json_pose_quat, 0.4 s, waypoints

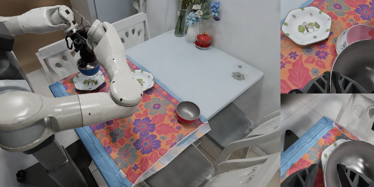R 313 150 241, -30 53 -79, 80 59 10, 30. L 411 217 204, 24 -57 -79, -86 -50 10, 4. Camera 66 -593 832, 43 52 -74, 77 -64 0
{"right": {"position": [0.313, 0.150, 0.241], "rotation": [0.264, -0.411, -0.852, -0.185], "gripper": 0.030}, "left": {"position": [0.411, 0.217, 0.204], "rotation": [0.201, 0.827, -0.458, 0.258], "gripper": 0.004}}

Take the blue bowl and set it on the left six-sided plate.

{"right": {"position": [0.312, 0.150, 0.282], "rotation": [0.264, -0.411, -0.853, -0.186]}, "left": {"rotation": [0.201, 0.826, -0.458, 0.258], "gripper": 0.000}}
